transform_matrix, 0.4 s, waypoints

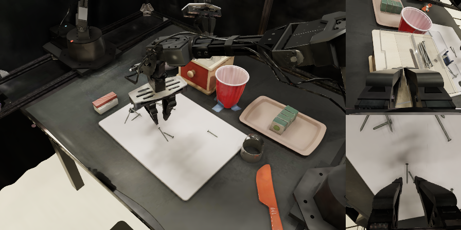R -92 5 56, -1 0 -100, 95 -32 -1, 21. L 242 98 124, -42 -70 -58, -90 25 35, 0. Camera -473 -381 619, 52 47 -71, 67 -75 0
right matrix: 0.325 0.946 -0.014 -0.092 0.946 -0.325 0.001 0.005 -0.003 -0.014 -1.000 0.056; gripper: 0.021
left matrix: 0.099 -0.901 -0.423 0.242 -0.672 0.253 -0.696 0.098 0.734 0.353 -0.580 0.124; gripper: 0.000

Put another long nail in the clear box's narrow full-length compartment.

right matrix: 0.325 0.946 -0.012 -0.092 0.946 -0.325 -0.002 0.006 -0.006 -0.011 -1.000 0.015
left matrix: 0.096 -0.896 -0.434 0.239 -0.685 0.257 -0.682 0.099 0.722 0.363 -0.589 0.117
